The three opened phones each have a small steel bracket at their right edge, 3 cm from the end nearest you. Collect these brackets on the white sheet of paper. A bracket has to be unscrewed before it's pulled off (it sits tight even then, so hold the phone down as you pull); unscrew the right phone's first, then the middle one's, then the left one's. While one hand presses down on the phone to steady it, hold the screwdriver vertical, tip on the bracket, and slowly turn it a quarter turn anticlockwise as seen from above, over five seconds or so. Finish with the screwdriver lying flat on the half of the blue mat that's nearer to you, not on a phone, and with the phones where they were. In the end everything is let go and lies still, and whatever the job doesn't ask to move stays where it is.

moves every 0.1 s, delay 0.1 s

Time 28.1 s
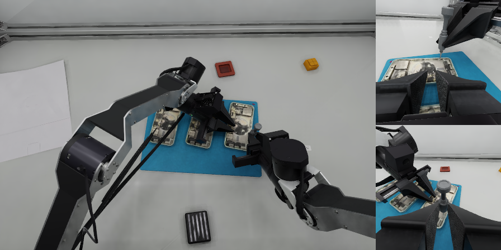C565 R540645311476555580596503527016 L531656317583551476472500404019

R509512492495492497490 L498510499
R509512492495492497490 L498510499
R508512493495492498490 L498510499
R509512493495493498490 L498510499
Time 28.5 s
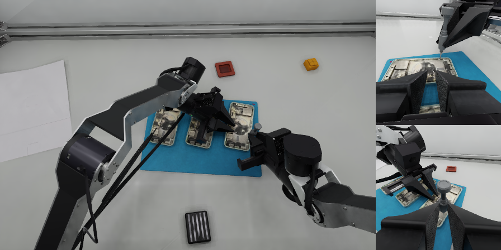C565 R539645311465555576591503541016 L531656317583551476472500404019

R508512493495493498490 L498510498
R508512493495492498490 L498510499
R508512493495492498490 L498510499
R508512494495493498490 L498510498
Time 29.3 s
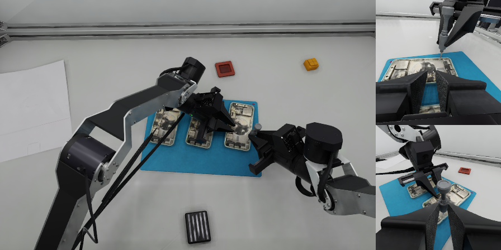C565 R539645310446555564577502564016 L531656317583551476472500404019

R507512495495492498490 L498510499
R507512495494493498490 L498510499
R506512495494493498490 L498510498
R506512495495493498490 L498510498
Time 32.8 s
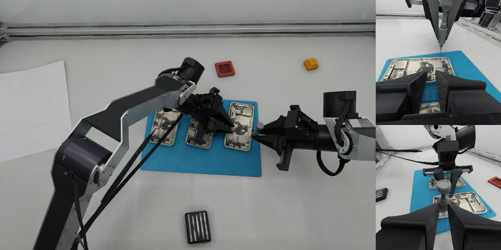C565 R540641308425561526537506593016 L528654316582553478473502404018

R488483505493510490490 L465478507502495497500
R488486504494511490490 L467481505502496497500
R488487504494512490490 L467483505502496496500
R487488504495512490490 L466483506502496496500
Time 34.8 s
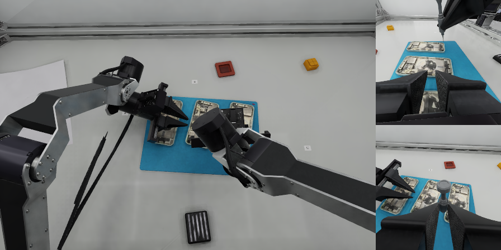C565 R520636312503570571600495501016 L499651319586551492487505401018

R487502501514512505490
R489503502513511506490
R490505501511509505490
R492505501510508504490
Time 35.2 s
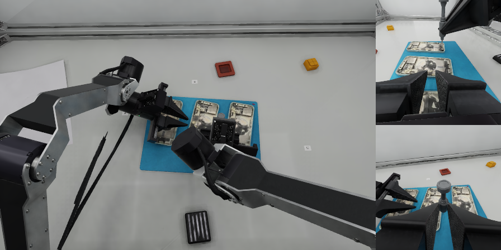C565 R516638313510558581599504484016 L499651319586551491487504401018

R494502501506504502490
R496502502
R498501503501501500490
R498502503
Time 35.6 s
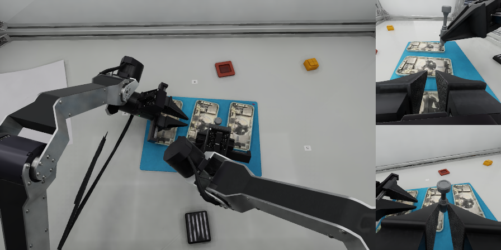C565 R515640313513556582598505482016 L499651319586551491487504401018

R498500503
R499497503
R499495503
R499494503
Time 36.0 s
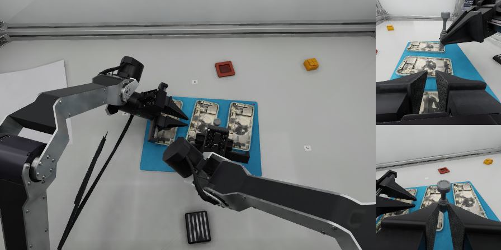C565 R515642313513556581598504481016 L499651319586551491487504401018

R499494503
R499494503
R498495503
R499496502
R499498501
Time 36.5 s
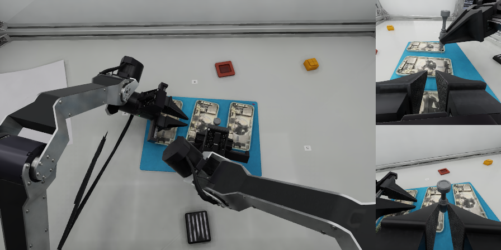C565 R515641313513555582598504481016 L499651319586551491488504401018

hold
hold
R498502499499499499490 L510505500499500501500
R496505498499498498490 L520510499498500501500
R497505498499498498490 L518509499
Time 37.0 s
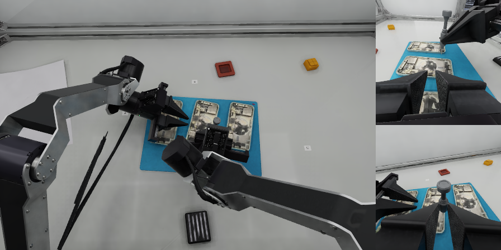C565 R514641313513555582598505481016 L502650320586550492489503401018

R498506498498499498490 L511514497
R499507499 L506515499498500502500
R499507499498499498490 L504516499
R500508499498499497490 L503515497498501502500
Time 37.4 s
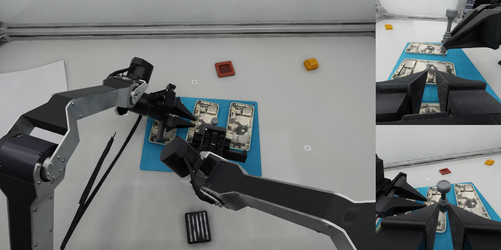C565 R514643313513556582598503482016 L505653319586550490488501401018

R499507499 L500517496498500503500
R499507499 L498517495498500504500
R500506499 L499515495498500503500
R501506497498499498490 L500511496
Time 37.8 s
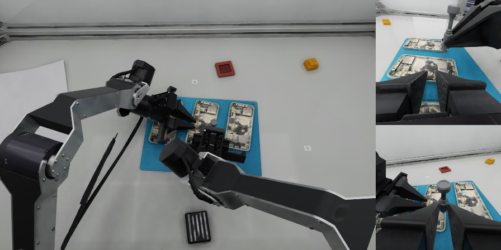C565 R514645313514556581598502482016 L504656319585552490489500401018

R503507495497499498490 L500510496
R503506496497499498490 L500510496
R503507495497499498490 L500510496
R504510494496499497490 L500510496
R505512493495499496490 L500510496
R505514492495498496490 L500510496
R505514492495499496490 L500509496
R505514492495499496490 L500509496
R505514492495498496490 L500509496
R505514492495498496490 L500509496
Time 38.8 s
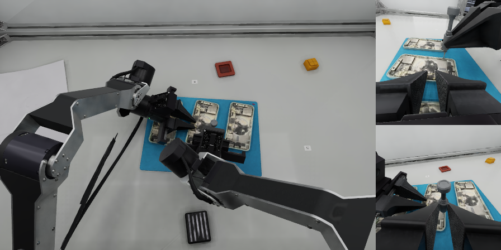C565 R514645313514557581598502482016 L504656319585552490488500401018

R505514492495499496490 L500509496
R505514492495499496490 L500509496
R505513493495498496490 L500509496
R505512493495498496490 L500509496
R505513493495499496490 L500509496
R505513493495499496490 L500509496
R505512493495499496490 L500509496
R505512493495499496490 L500509496
R505513493495499496490 L500509496
R505512493495499496490 L500509496
R505512493496499497490 L500509496
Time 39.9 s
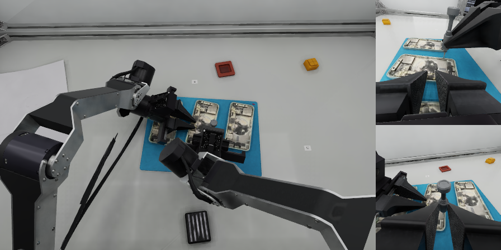C565 R514645313514557581598501482016 L504656319585552490488500401018

R505512493496499497490 L500509496
R507513492495495496490 L500509496
R509513492495491496490 L500509496
R509513492495489497490 L500509496
R509512492495490497490 L500509496
R509513492495490497490 L500509496
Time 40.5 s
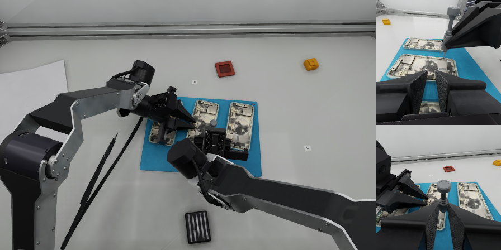C565 R513645313504557582600501494016 L504656319585552490488500401018

R509512492495490496490 L500509496
R509512492496490496490 L500509496
R509512492496490496490 L500509496
R509512492496490497490 L500509496
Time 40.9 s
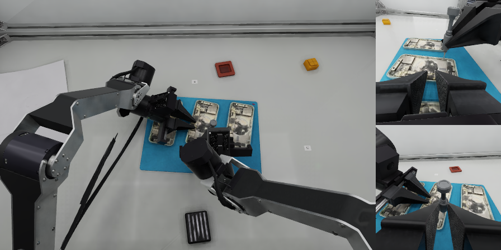C565 R513645313493556582600501508016 L504656319585552490488500401018

R509513493495490497490 L500509496
R509513493495490496490 L500509496
R509512493496490496490 L500509496
R510512493496491497490 L500509496
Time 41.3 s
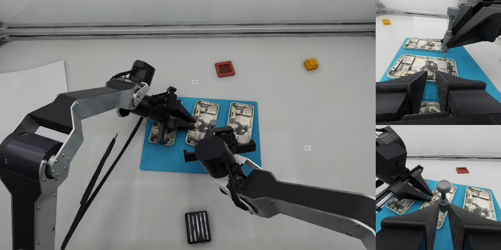C565 R513645313481557580597501522016 L504656319585552490488500401018

R510512493496491497490 L500509496
R509512493496491496490 L500509496
R509512493496491496490 L500509496
R509512494496491497490 L500509496
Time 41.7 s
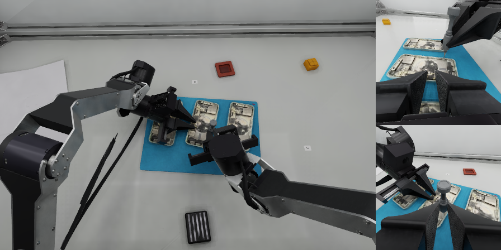C565 R513645312470556577594501535016 L504656319585552490488500401018

R510512494496491497490 L500509496
R509512494496491497490 L500509496
R509512494496491497490 L500509496
R509512494496491497490 L500509496
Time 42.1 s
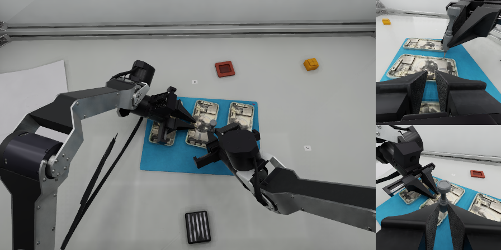C565 R513645312459556572587501549016 L504656319585552490488500401018

R509512494495492497490 L500509496
R509512494495492497490 L500509496
R509512494496492496490 L500509496
R509512495496492497490 L500509496
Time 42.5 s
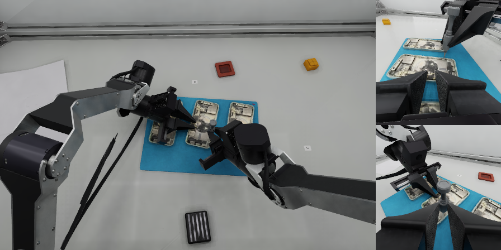C565 R513645312450556566580501560016 L504656319585552490488500401018

R509512495496492497490 L500509496
R508512494496492497490 L500509496
R508512495496492497490 L500509496
R508512495495491497490 L500509496
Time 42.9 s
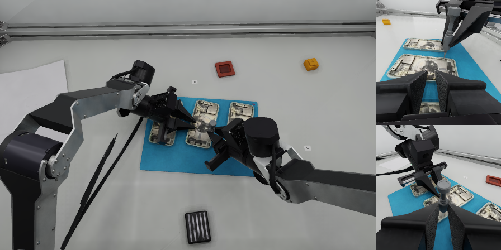C565 R513645311441556558571501571016 L504656319585552490488500401018

R508512495495492497490 L500509496
R508512496495492497490 L500509496
R507512496495492497490 L500509496
R507512496495492497490 L500509496
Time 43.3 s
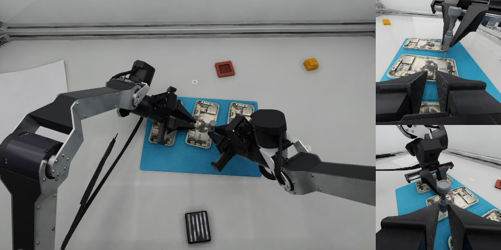C565 R513645311434556549560501580016 L504656319585552490488500401018

R507512496496493497490 L500509496
R507511496495493497490 L500509496
R506511496495492497490 L500509496
R506512497495492498490 L500509496
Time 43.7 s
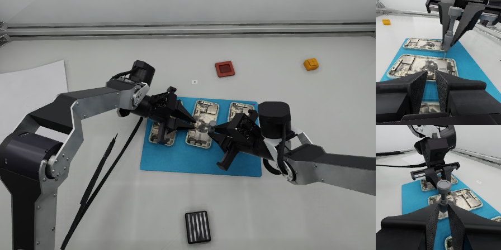C565 R513645311428557540548500587016 L504656319585552490488500401018

R506512497495492498490 L500509496
R507512497496493497490 L500509496
R506511497496493497490 L500509496
R506512497496492497490 L500509496
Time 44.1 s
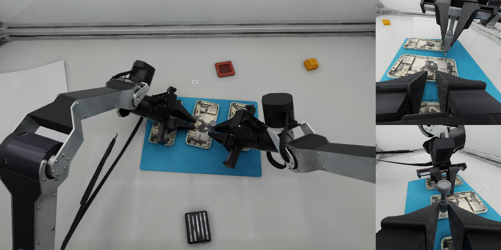C565 R513645310423556530536500593016 L504656319585552490488500401018

R506512498495492497490 L500509496
R506512498495493497490 L500509496
R506512498496493496490 L500509496
R506512499496492496490 L500509496
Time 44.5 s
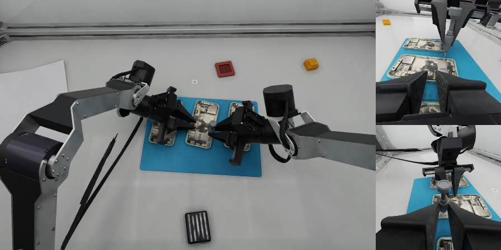C565 R513645310419556518522500597016 L504656319585552490488500401018

R506512499496492496490 L500509496
R506512497495493497490 L500509496
R506513495495493496490 L500509496
R506513495496496496490 L500509496
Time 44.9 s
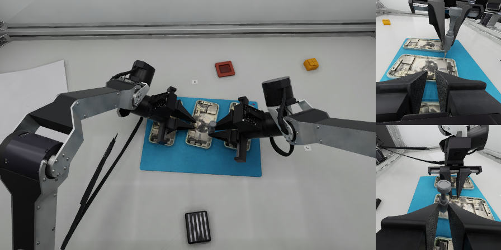C565 R513645310418556507508500600016 L504656319585552490488500401018

R506513496495500496490 L500509496
R506513496495502496490 L500509496
R506513496496502496490 L500509496
R506513495496502495490 L500509496
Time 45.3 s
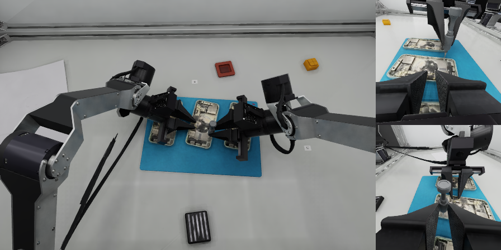C565 R513645310417556505507501600016 L504656319585552490488500401018

R506513495496502495490 L500509496
R506513496496502496490 L500509496
R506513496496502496490 L500509496
R506513495496502496490 L500509496
R506513495496502495490 L500509496
R506513496496502495490 L500509496
R506513496496502496490 L500509496
R506513496496502496490 L500509496
R503502499499501498490 L502501499500501500500
R500492503503500500490 L504492501502501498500
R501485502504501501490 L504484501503501498500
R501478502506501501490 L503477500505501498500
R497476504502506496490 L489475502504499498500
R493476507498511491490 L476472505505497498500
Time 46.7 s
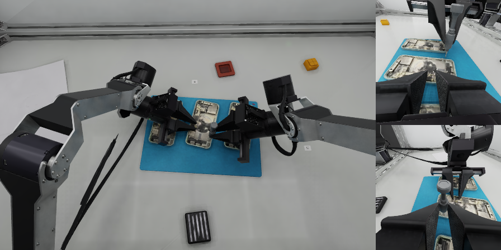C565 R514643309419559507511503599016 L504654317585552490487501401018

R488478507498512490490 L466476507504494498500
R486479507499512490490 L464480506503494498500
R486482507499513490490 L465484504502494498500
R485483507499514491490 L465485504502494498500
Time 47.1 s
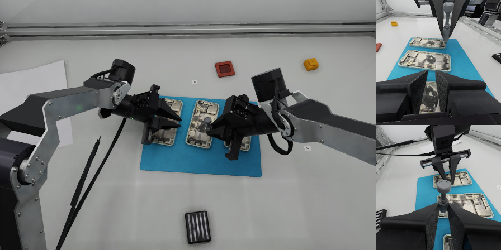C565 R511640309432572515531509595016 L491652318585553497495502400018

R485483507500515492490 L465485504503494498500
R485484507502515492490 L466486505503494498500
R485484506503515493490 L466490505503493498500
R484485506503516494490 L466493505504493498500
